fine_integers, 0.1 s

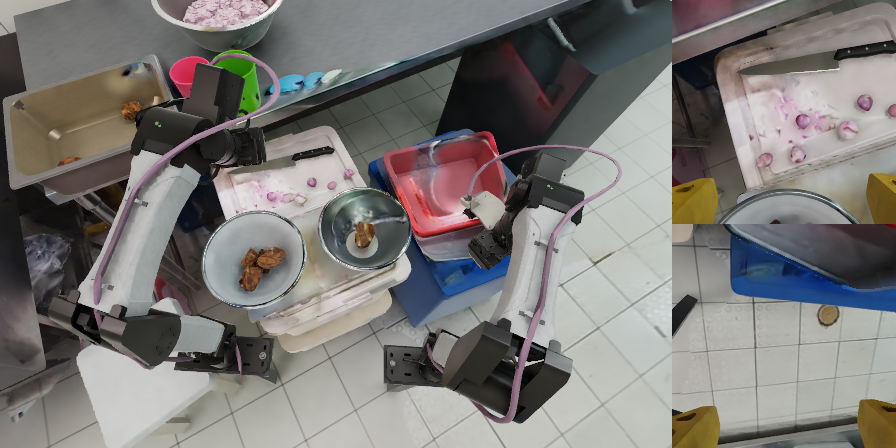R 211 -330 182, 15 -13 -98, 56 -80 19, 60. L 327 190 311, 60 11 -79, 19 -98 0, 66. Camera -100 -28 840, 46 3 -88, 6 -100 0
21111,-33038,18155,28288,8980,1511,6024,32659,19037,31087,-29065,-2806,-9864,6611

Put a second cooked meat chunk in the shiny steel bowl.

21103,-33016,18152,28294,8981,1512,5976,33457,26308,34134,-28400,-4557,-9677,6704
